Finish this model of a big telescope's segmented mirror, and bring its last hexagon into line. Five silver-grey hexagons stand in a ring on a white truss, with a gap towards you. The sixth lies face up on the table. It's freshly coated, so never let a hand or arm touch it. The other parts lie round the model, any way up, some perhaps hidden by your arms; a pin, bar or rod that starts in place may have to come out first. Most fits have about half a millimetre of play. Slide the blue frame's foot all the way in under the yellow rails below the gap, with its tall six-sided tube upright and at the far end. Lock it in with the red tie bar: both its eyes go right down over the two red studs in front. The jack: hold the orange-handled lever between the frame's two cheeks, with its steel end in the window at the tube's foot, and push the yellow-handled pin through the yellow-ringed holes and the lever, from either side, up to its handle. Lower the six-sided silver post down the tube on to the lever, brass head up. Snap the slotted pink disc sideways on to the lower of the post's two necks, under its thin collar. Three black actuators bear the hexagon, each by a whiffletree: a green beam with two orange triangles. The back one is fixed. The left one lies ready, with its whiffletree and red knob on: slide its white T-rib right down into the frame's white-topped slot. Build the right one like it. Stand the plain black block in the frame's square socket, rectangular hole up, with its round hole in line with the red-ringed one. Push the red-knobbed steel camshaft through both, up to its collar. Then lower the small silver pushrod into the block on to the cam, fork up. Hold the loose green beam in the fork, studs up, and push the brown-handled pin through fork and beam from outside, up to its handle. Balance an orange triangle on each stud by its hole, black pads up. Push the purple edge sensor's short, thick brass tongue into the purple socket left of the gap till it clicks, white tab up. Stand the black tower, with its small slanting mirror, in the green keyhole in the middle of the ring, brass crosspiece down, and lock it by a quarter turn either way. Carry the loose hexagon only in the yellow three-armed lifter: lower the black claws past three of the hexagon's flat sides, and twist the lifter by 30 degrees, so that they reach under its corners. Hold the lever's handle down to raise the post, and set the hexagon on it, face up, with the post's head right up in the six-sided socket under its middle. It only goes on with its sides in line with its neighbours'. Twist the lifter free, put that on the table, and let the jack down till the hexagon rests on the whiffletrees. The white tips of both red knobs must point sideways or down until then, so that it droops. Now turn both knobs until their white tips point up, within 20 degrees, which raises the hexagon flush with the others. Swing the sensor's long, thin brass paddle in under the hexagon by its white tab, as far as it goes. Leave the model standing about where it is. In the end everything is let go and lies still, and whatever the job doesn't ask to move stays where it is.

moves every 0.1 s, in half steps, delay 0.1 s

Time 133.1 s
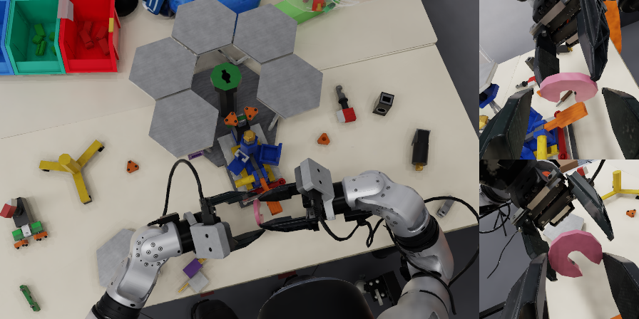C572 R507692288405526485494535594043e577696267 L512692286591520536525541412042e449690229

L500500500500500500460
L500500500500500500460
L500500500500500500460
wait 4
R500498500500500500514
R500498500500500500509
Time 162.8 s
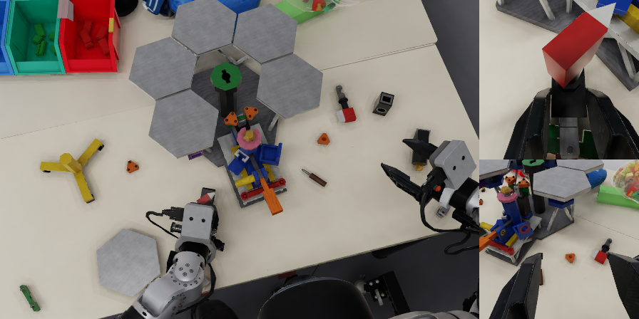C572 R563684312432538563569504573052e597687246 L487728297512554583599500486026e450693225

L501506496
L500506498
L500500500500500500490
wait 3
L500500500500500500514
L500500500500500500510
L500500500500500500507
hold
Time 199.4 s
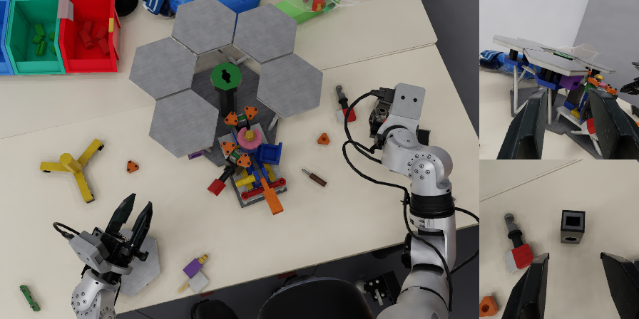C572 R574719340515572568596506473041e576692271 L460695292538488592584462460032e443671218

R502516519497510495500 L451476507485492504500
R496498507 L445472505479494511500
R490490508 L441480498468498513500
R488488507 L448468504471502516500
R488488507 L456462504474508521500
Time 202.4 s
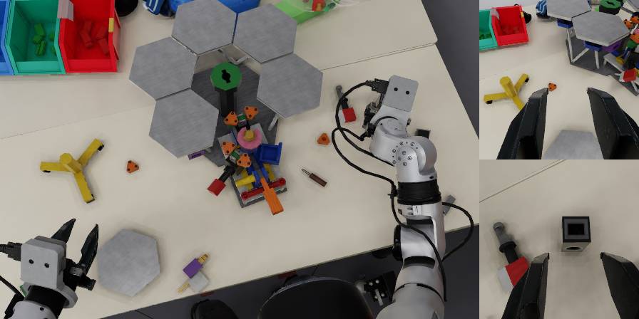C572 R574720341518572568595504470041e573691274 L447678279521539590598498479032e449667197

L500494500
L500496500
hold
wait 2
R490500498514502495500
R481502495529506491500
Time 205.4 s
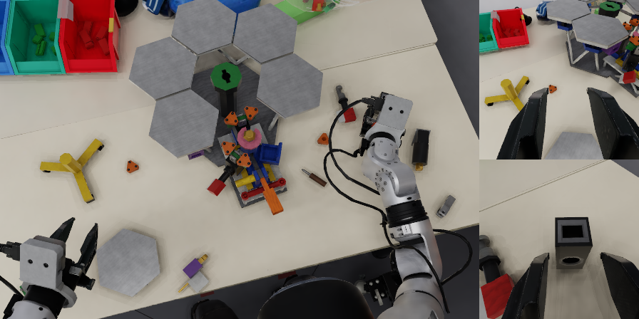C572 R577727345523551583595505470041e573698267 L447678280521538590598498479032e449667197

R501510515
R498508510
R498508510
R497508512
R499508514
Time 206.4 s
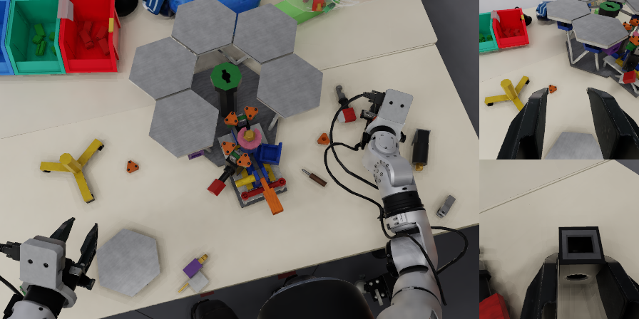C572 R579729349523551583595504470026e571697270 L447678280521538590598498479032e449667197

R494502501
R496502499
R496502499
R496502499
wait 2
R497480495
R496460493498498501490
R491460479500484502490
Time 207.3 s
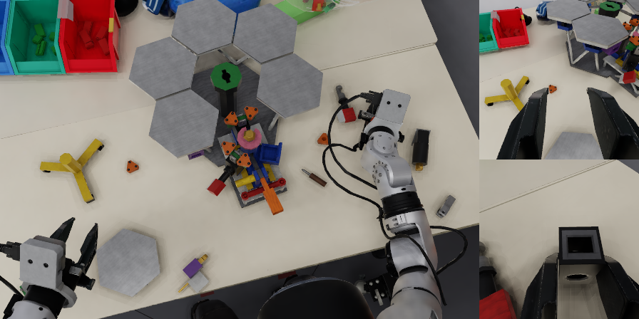C572 R577727348521552583596503473026e574697267 L447678280521538590598498479032e449667197

R489470469502470500490
R479484458504460501490
R471482458505458503490
R469482457505456503490
R469482457503456503490
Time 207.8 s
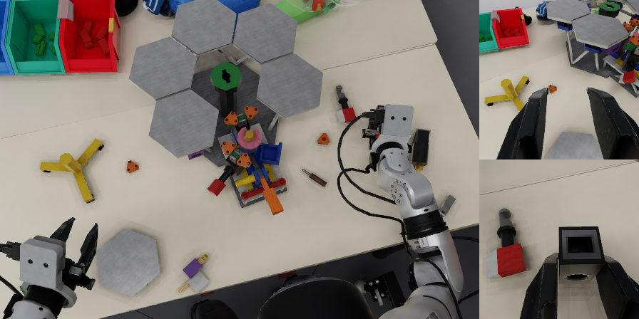C572 R574726340499552585600503499026e582697260 L447678280521538590598498479032e449667197

R471482458504458501490
R472484456504458501490
R476484455505458503490
R477482457505458503490
R479480458506460501490
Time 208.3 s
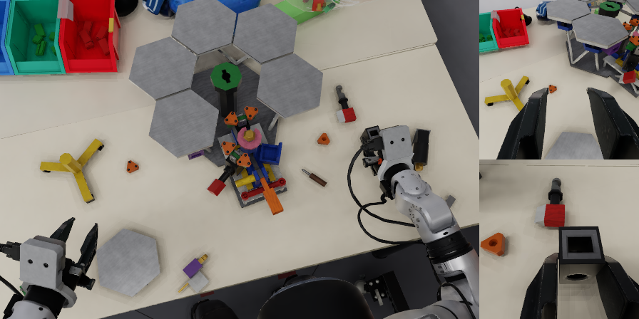C572 R567726330470553579594504533026e591693252 L447678280521538590598498479032e449667197

R481480460506460499490
R481482458506460499490
R483482459508460500490
R484482457508460500490
R485480461508462500490
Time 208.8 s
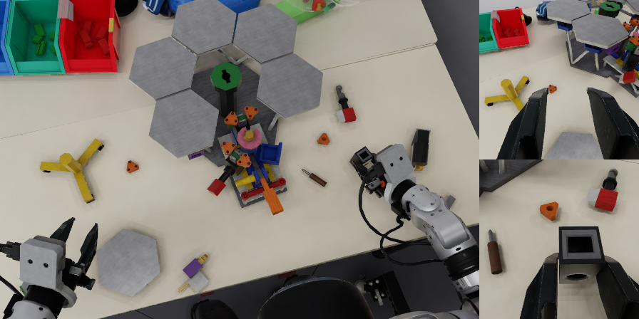C572 R560725319446553566579505561026e596689246 L447678280521538590598498479032e449667197

R491482477506474499490
R496488483506480499490
R498494483504482499490
R502498484504484499490
R504498491502490499490
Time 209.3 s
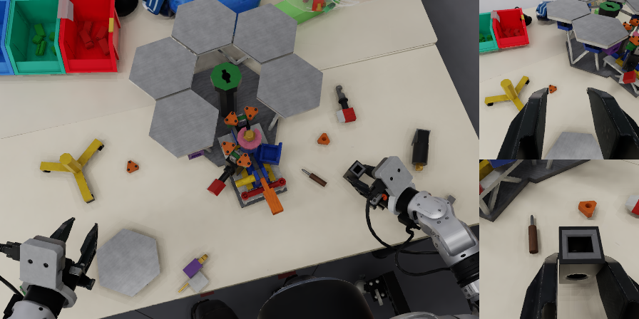C572 R556724314433551554565505576026e597686244 L447678280521538590598498479032e449667197

R509504498
R510510502
R511512505
R511512507
R511510507
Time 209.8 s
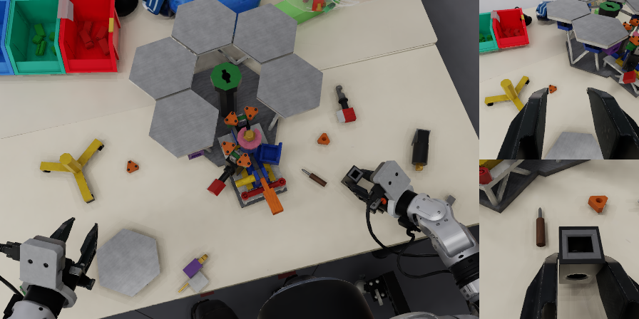C572 R556727313432551553564505577026e597687244 L447678280521538590598498479032e449667197

R511504507
R511500505
R509496504
R509496504
R509496504
R509496504
R509496506
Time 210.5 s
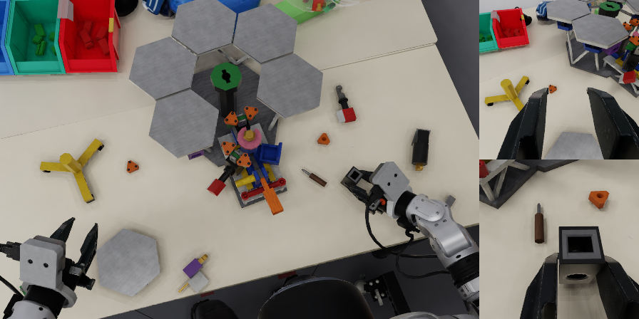C572 R556728313432551553564504577026e597688244 L447678280521538590598498479032e449667197

R507496504
R505498503
hold
hold
hold
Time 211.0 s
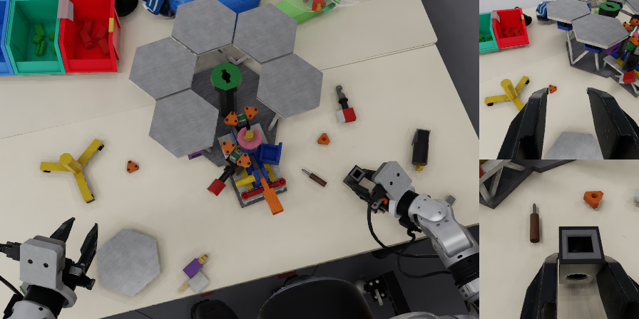C572 R557727314433551554565504576026e597688244 L447678280521538590598498479032e449667197

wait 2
R500504500
R500510500
R500514500
R499518498
R497512497
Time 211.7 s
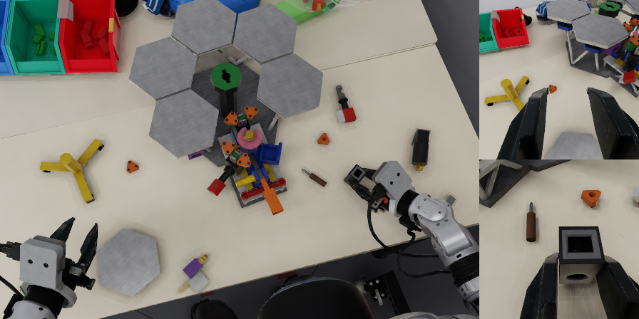C572 R558729314433551555565503576026e596688244 L447678280521538590598498479032e449667197

R497508497
R497504495
R497504497
R497504497
R497504497
R499504498
R499502498
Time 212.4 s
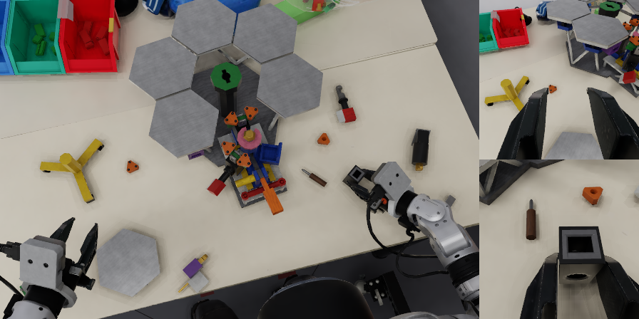C572 R557729314433551554565503576026e596689244 L447678280521538590598498479032e449667197

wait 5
R500502498500500500514
R500502498500500500510
R500502498500500500508
hold
hold
hold
R514488493
R527478482
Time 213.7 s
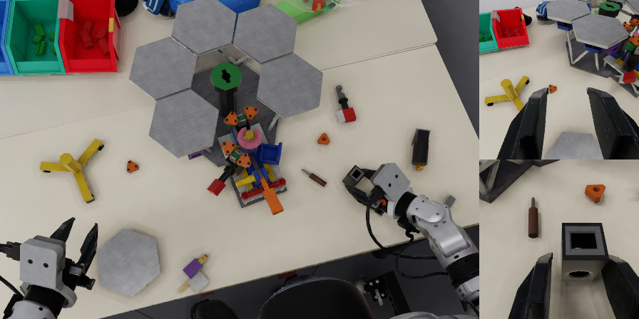C572 R558730313433551554565503576035e597687243 L447678280521538590598498479032e449667197

R532466479499500498500
R527458484497500495500
R520458493489500487505
R515460497482502479505
R510462500478502474500
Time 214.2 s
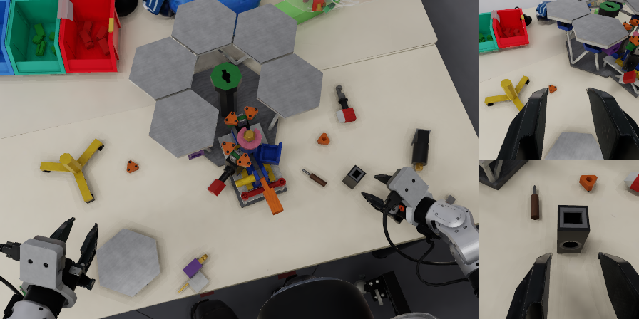C572 R565722309440563549564501577040e600677243 L447678280521538590598498479032e449667197

R508468500474504473500
R504474501472504473500
R502478500472504473500
R500486498470504472500
R501496496468506472500
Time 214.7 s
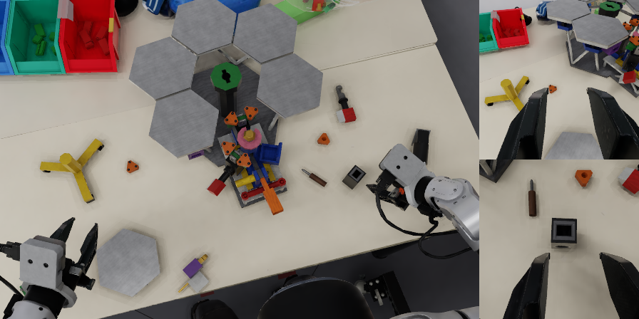C572 R564713311455581537563500578040e599667254 L447678280521538590598498479032e449667197

R501504496468508470500
R506516491466508469500
R511520488471508474500
R516518494477508476500
R508510500482506479500
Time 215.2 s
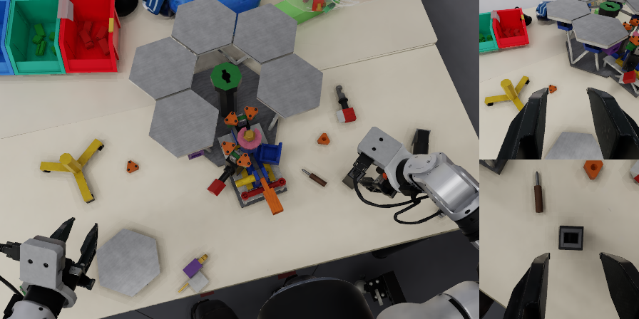C572 R562713310469592523564502577040e594666264 L447678280521538590598498479032e449667197

R501504504484506482500
R503504505484506482500
R505504503489506487500
R509504504494506490500e491484510
R508502502499504496500e498486501
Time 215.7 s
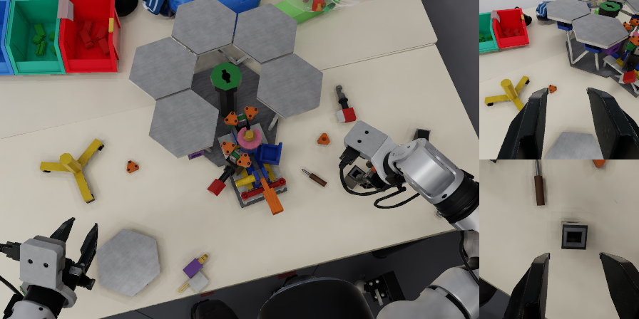C572 R562713310479597516565502576040e589666271 L447678280521538590598498479032e449667197

hold
hold
R503496505
R503496505
R501496504
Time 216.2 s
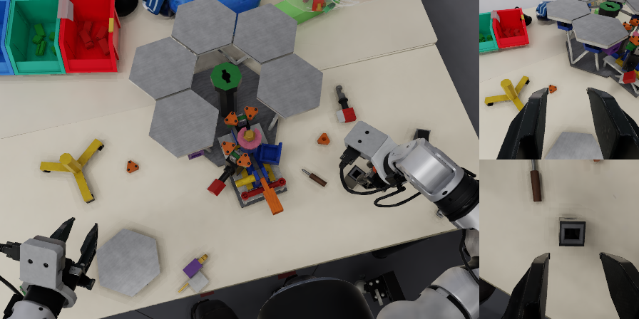C572 R562714310480597515566502575040e589665271 L447678280521538590598498479032e449667197

hold
hold
hold
hold
R498518501496502499500
R493532502492504498500
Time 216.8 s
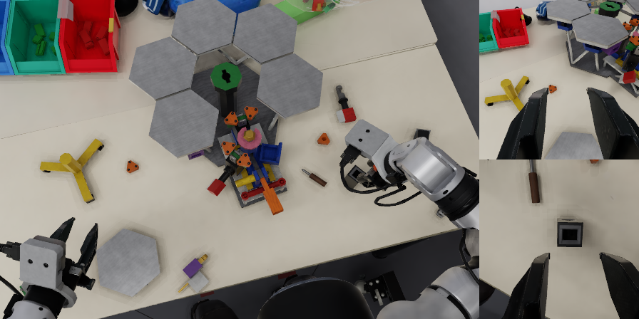C572 R562714311479597515566502575040e588665271 L447678280521538590598498479032e449667197

R493538504493506496500
R499524504497504495500
R503520505e495496503
R503520505e497492503
R496522501496500501500
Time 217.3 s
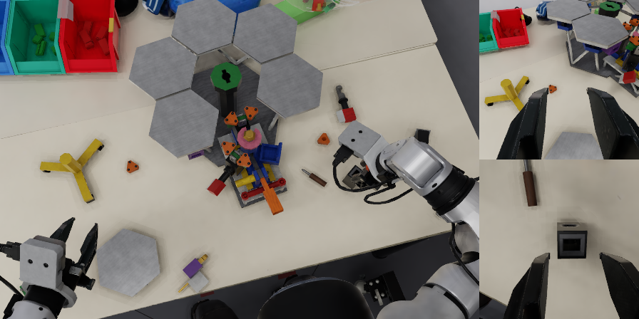C572 R561720311482597513568503573040e586667273 L447678280521538590598498479032e449667197

R496520501
R495518503
R495518503
R497518503
R499512504
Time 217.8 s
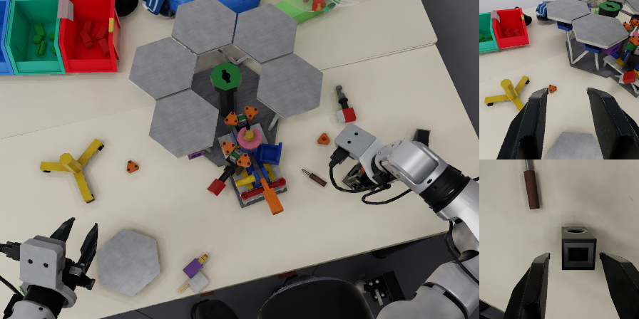C572 R560723311481598511568505573040e586667274 L447678280521538590598498479032e449667197

R500506502502500499460
R500504502502500499460e500492502
R498502501500500500475e500490502
R497504497498500501475
R500504498500500500475
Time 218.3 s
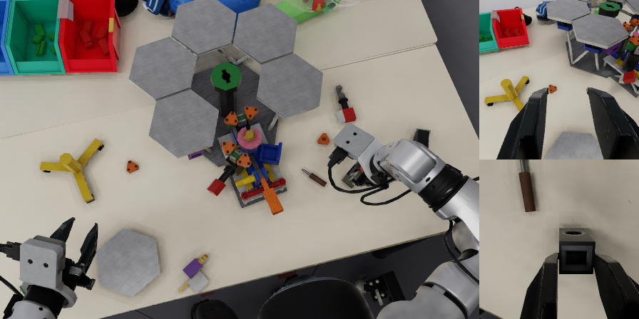C572 R560724312482598512568504573026e586667274 L447678280521538590598498479032e449667197

hold
hold
hold
hold
R498478501
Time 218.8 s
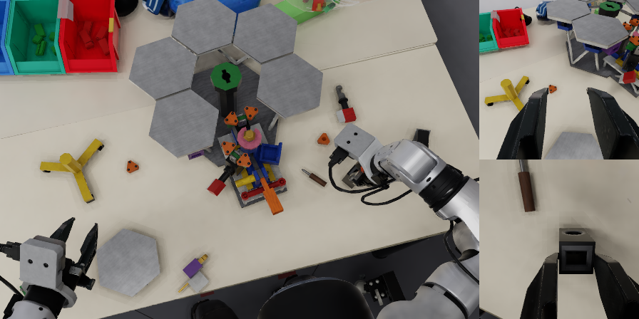C572 R560724312481598512568504573026e585666274 L447678280521538590598498479032e449667197

R497454505
R476432521506486499490
R460426536512476501490
R437430530513466499490
R420436516504460501490
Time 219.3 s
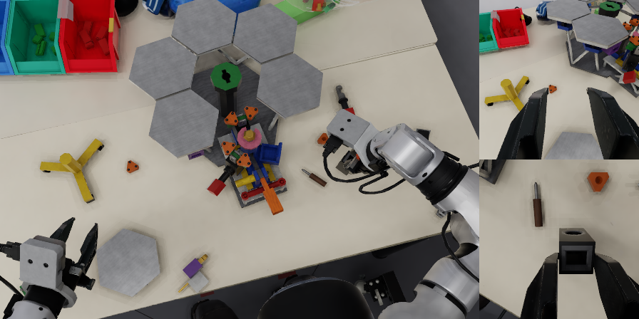C572 R552710317478596516558500581026e580660277 L447678280521538590598498479032e449667197

R410438513501462502490
R414438522506466501490
R421452520503470503490
R428464517501474504490
R454478513499484504490
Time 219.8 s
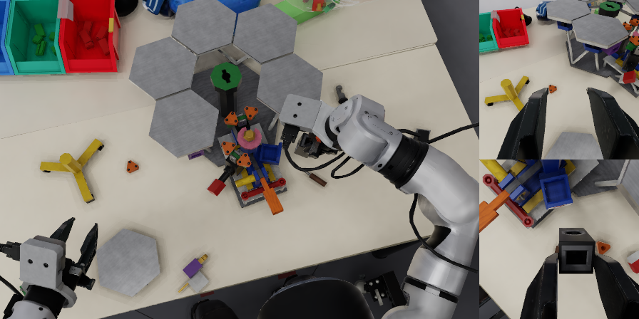C572 R530698321471595508533502595026e567653283 L447678280521538590598498479032e449667197

R454488511500484500490
R451494509499480498490
R459494507500484498490
R479498511501490496490
R482506508501492494490
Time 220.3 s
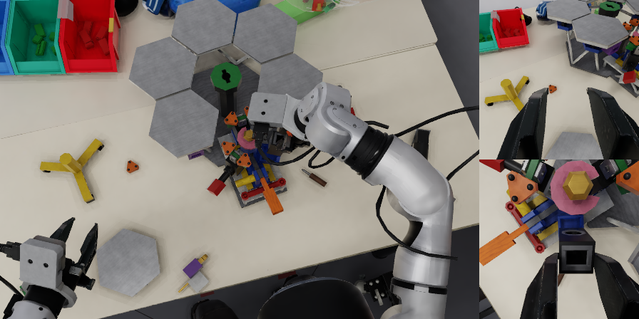C572 R520699322470595502521505598026e557653285 L447678280521538590598498479032e449667197

R482514508502492490490
R493516511504496491490
R500510510504498493490
R502510509504498493490
R502510507504498493490
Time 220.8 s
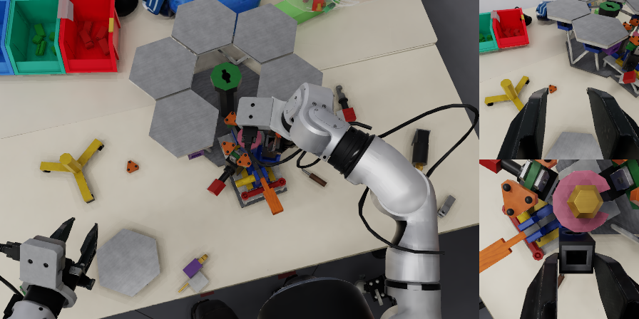C572 R517703322475597500517505598026e552654285 L447678280521538590598498479032e449667197

R502512507504500491490
R502506509504500493490
R502504509503500495490
R504506509
R501510506
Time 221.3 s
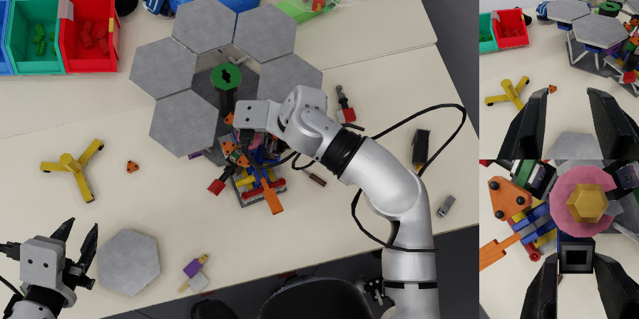C572 R517707322478598499516505599026e551656285 L447678280521538590598498479032e449667197

R501504506
R501496506
R501492506
R501492506
R501492506
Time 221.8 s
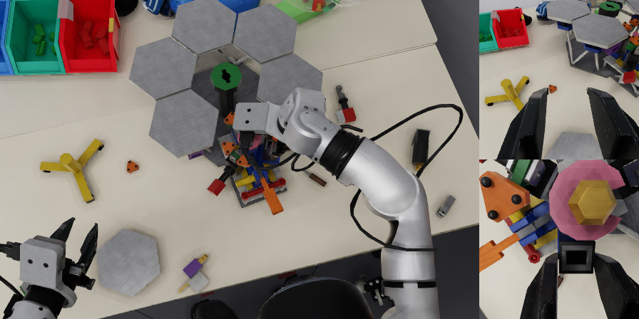C572 R517707322479598499516505599026e551656285 L447678280521538590598498479032e449667197

R501492506
R501494506
R501496504
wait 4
R500502498499500504490
R500506498498498508490
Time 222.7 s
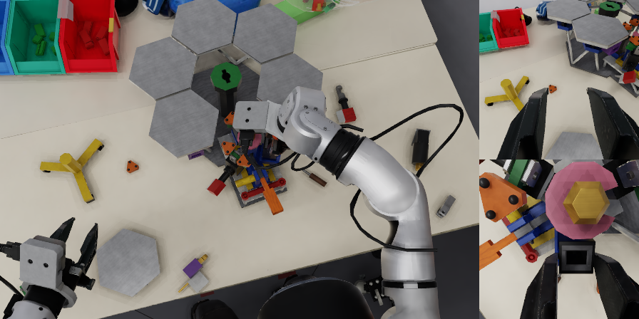C572 R518707323478598501516503599026e551656285 L447678280521538590598498479032e449667197

R497508495496498507490
R498510493
R498512493
R498512493
R498514493
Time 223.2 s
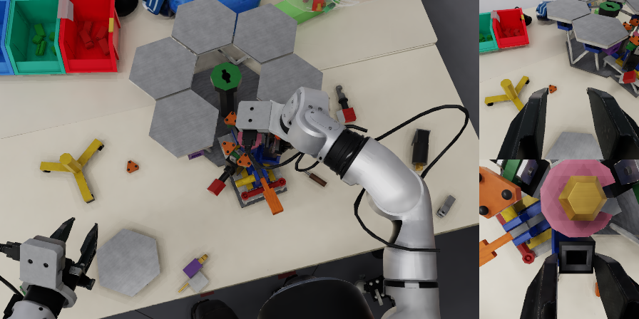C572 R518708324476597501516503599026e552657286 L447678280521538590598498479032e449667197

R498518493
R500500500500500500490
hold
hold
R499502498
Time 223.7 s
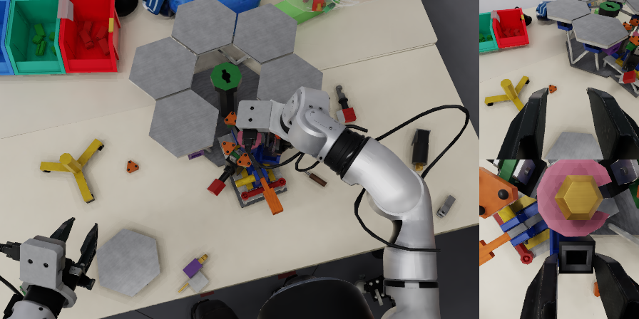C572 R518707324477597502516502599026e552657286 L447678280521538590598498479032e449667197

R499502498
R497500495
R496498493496500501490
R496494493
R496492493496500501490
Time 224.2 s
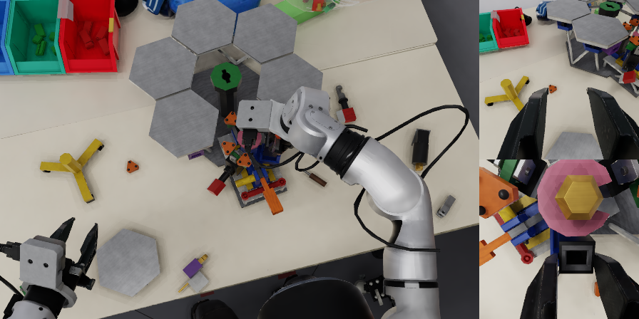C572 R518707324476597501516503599026e552657285 L447678280521538590598498479032e449667197

R496496493
R497498495
R497500497
R497500497
hold
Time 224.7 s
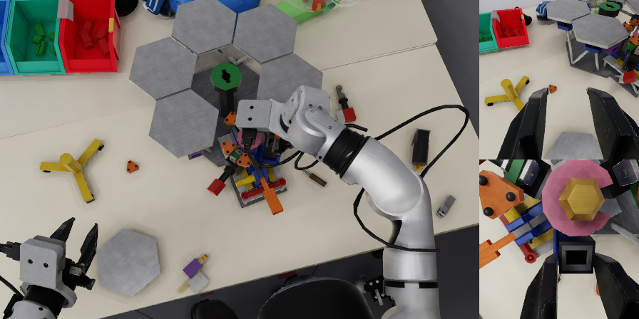C572 R518707323476597500517504599026e552656285 L447678280521538590598498479032e449667197

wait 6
R500500498
R501502496500498502490
R501504496
R502508499
R500510500
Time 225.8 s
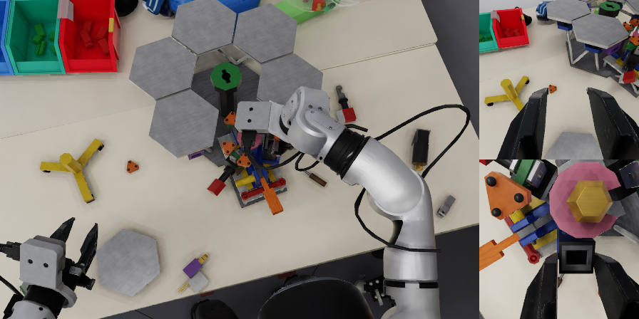C572 R517707322476597499515505599026e552657285 L447678280521538590598498479032e449667197

R502510500
R501508502
R500510500
R500514500
R500500500
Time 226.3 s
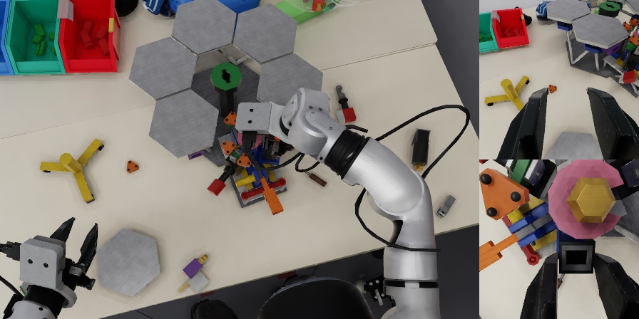C572 R517708322475597499515505599026e552657286 L447678280521538590598498479032e449667197

hold
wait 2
R500496502
R500492502
R500492502
R501496502
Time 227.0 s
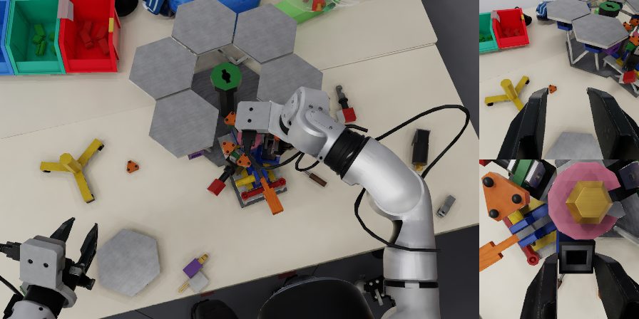C572 R517707323475597499515505599026e552657285 L447678280521538590598498479032e449667197

hold
hold
hold
hold
R502502499501502496490
R504504499
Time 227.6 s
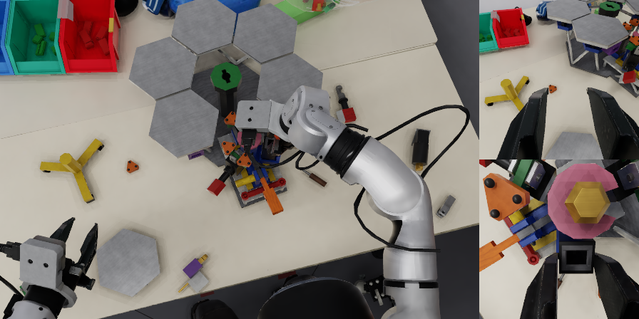C572 R517707322475597499516505599026e552657285 L447678280521538590598498479032e449667197

R504506499
R502508500
R504510501
R504512501
R502510500
